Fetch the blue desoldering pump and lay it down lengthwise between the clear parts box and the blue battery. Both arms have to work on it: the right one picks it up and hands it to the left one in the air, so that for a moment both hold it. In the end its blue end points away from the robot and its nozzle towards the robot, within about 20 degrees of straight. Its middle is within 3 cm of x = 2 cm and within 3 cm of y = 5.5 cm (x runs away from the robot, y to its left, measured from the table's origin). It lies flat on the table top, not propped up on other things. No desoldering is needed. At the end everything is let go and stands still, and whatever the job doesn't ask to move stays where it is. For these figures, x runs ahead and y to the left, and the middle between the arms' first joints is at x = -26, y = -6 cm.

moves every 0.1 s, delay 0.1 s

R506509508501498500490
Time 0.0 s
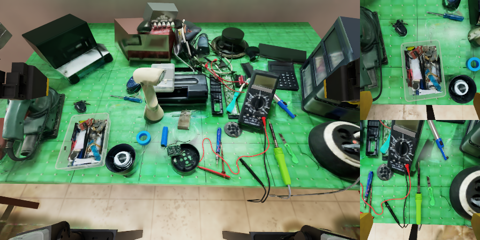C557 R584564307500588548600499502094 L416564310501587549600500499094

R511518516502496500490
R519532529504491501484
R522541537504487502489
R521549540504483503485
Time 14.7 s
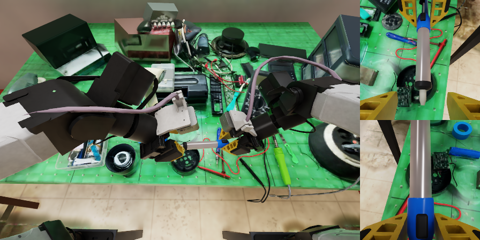C557 R527608298426567488483499599021 L498592293565575510517499401045

R500501498
hold
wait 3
L507508502500500502500
L514518503
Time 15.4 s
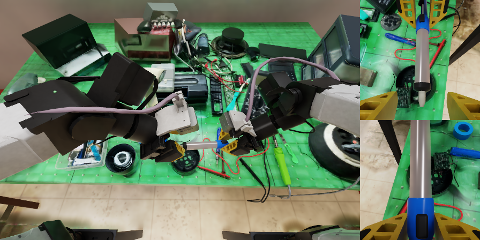C557 R527608298426566488483500599021 L498592293566575510516499401045

L518527503499500504500
L516532504498498506500
L511527505498497506500
L508520505499496504500
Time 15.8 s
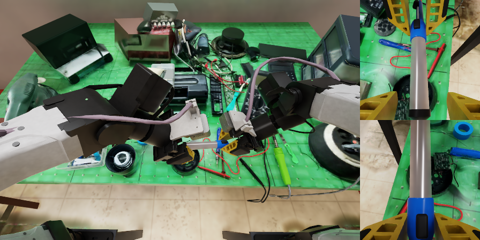C557 R527608298426566488483500599021 L505598293566575508512500401045

L503514505499496503500
L501511504499496503500
L499509504499496503460
L499507503499497503460
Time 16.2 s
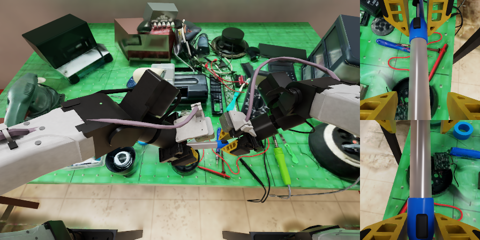C557 R527608297426566487483500599021 L507601293565575508513500401033

L499507503499497503480
L499506502499498503481
L499506502499498503481
L499506502499498503481
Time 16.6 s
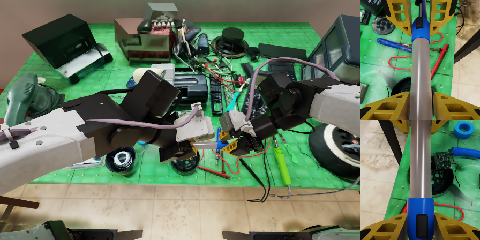C557 R527608297426566487484501599021 L507601294565576509514500401020

L499505502500498502490
R500498501 L499504502
R500498501 L499503502
R499498501 L499503502
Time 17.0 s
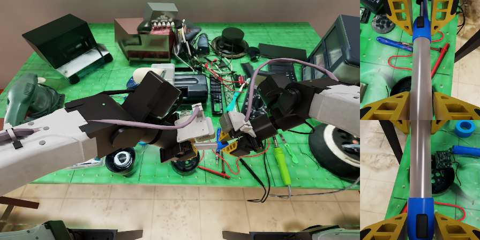C557 R527609297427567487484502599021 L507602294564576509514499401020

R499497501 L499502502
R499497501 L499502501
R499497501
R499497501
R499497501
R499497501
R499497501
R499497501
R499497501
R499497501
R499497501
R499497501
R499497501
R499497501
R499497501
R499498501
R499498501502499501539
R499498501501499501539
R500499501501500500528
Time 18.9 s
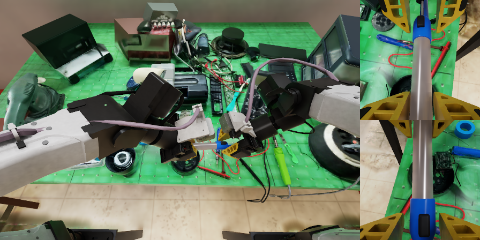C557 R526608297426565487482500598045 L506604294562578510516500401020

R503504501498502497500 L504488498501502497490
R504506499497502496500 L505486497501503496490
R504506500497502496500 L505486498501503496490
R503506500498502496500 L505485499501502495490
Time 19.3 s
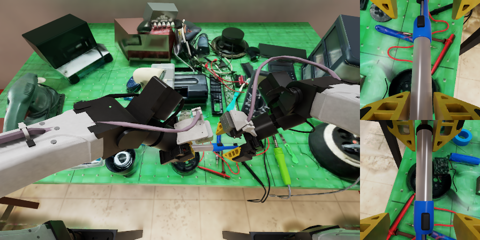C557 R526607297424564487481497598059 L505606294559580510517499401020

R508495501498502497500 L505486499501502495490
R513484501498502498500 L505487499501502496490
R527470506500504499500 L493488499502502497490
R539464511504506500500 L480491498
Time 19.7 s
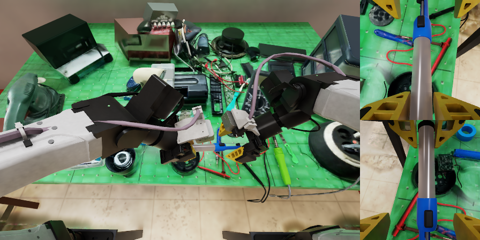C557 R529604296426566485484504599059 L506604294562578509516498401020

R550467514506509500500 L463497497502491498490
R554473514508510500500 L450505496502482498490
R550482512507509500500 L449514495501470499490
R543488509507506499500 L452517500501460499490
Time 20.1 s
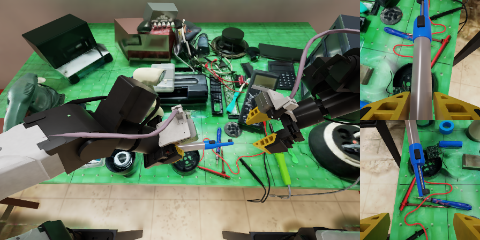C557 R545593300425566495498505600059 L497599291566573517523502403020

R531494507505503499500 L456522504500453500490
R523499506504501499500 L457527506499450500490
R513503504 L461532508500448499490
R508505503 L461534510501445499490
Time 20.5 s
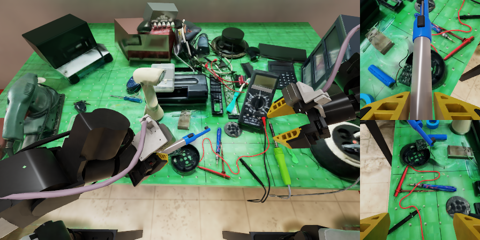C557 R554589302425566504504500600059 L486601289559568544558503418020

R504505502 L463537512502443499490
R504504502 L463537514504442499490
R503504502 L465539515506441498490
R503504502 L465541514507441498490
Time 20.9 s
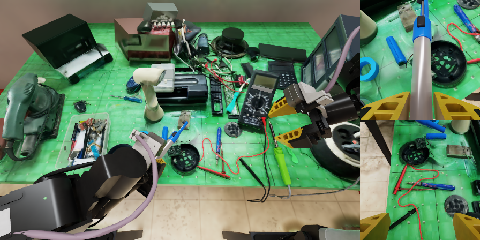C557 R555590302426567504504498600059 L482610288536568564587500451020

R503504502 L468542513508454499490
R502502501 L472539512509468499490
L476531509509481500490
L477528504506488505490
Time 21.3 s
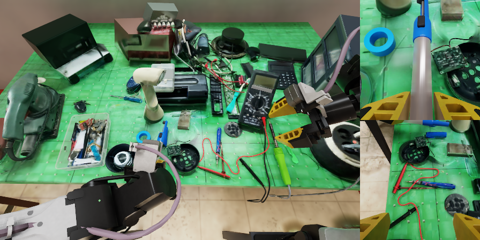C557 R556591302425566503503499600059 L479622291512566574599495487020

L479520502505492507490
L481513502505494507490
L482509502505495507490
L482509502504495508490
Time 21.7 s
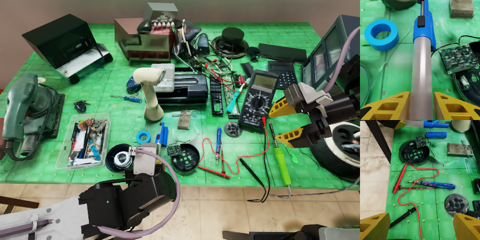C557 R556591302425566503503499600059 L478626291510565576599494492020

L482509501504495508490
L483509501504496508490
L485507502504496506490
L490502502504497504490
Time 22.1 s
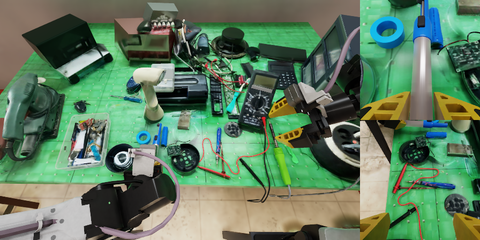C557 R556591302425566503503499600059 L476628291506564577600498494020

L494499502503498502490
L497499501
hold
hold
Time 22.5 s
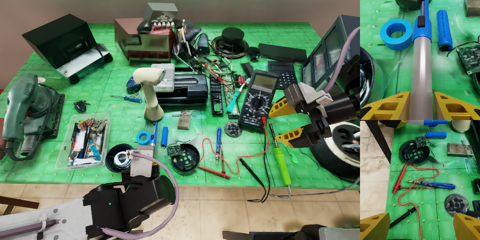C557 R556591302425566503503499600059 L473628292503562579600501496020

hold
hold
L502504500499500502490
L503508500499500504490
L504510500500500504490
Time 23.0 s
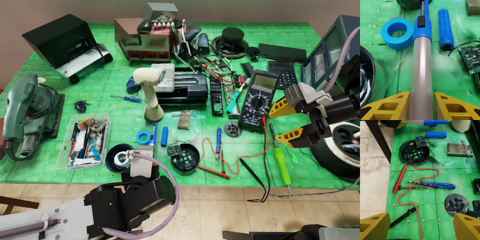C557 R556591302425566503503499600059 L473629292501562578600503496020

L506507502501500502490
L506504502
L504504502
L504503502
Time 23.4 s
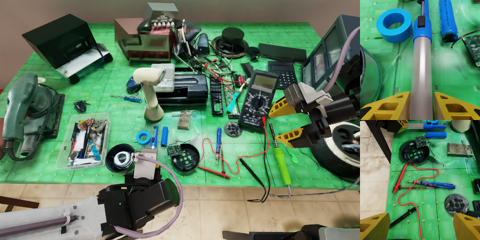C557 R556591302425566503503499600059 L474633291499562578600506496020

L502504501
L501503500
hold
hold
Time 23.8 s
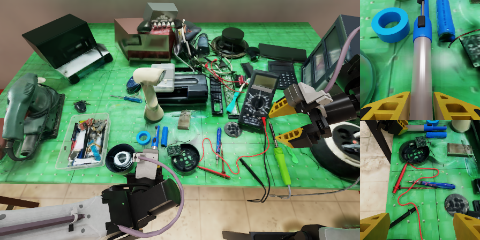C557 R556591302425566503503499600059 L474634292500562579600506496020

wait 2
L500500500500500501515
L500500500500500500515
L500500500500500500513
hold
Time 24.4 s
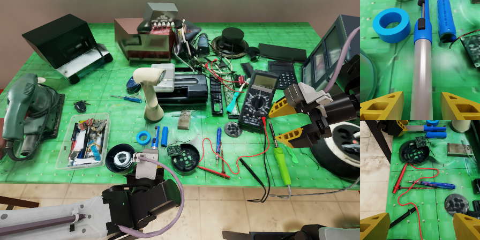C557 R556591302425566503503499600059 L474634292499561579600506496033

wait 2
L503497500
L504493501
L508482502499501500514
L513471504500501498514
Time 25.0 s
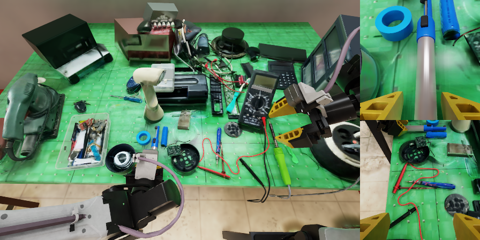C557 R556591302425566503503499600059 L473634291497562578599510496038

L513456505501501494519
L508448504502501493513
L493443504502501494506
L482442504501501495500
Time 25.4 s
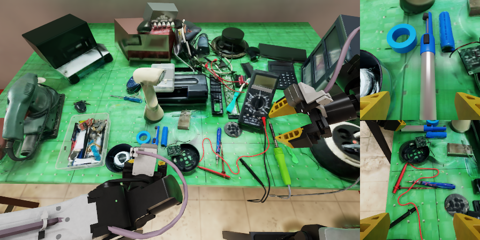C557 R556591302425566503503499600059 L473623291497563578599510496060

L467449504501501495500
L459456504500501495500
L451468502500503497500
L447480500498504500500
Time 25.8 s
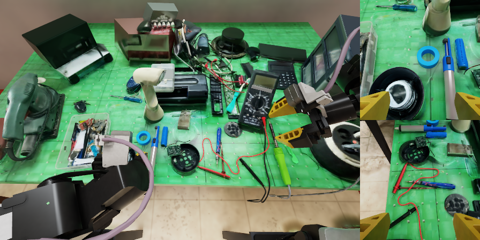C557 R556591302425566503503499600059 L460606293497560580600504500060

L455493497497506503500
L466500496496508504500
L485505496496509504500
L497506496496509503500
